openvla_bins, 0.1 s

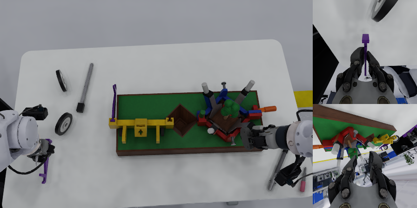R 249 86 837, -50 8 86, -83 25 -51, 30. L -342 154 969, 1 35 94, 100 -1 -1, 6. Camera 1019, 0 -39 -92

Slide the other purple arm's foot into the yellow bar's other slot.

128 128 128 128 128 128 71 135 125 126 129 136 140 0
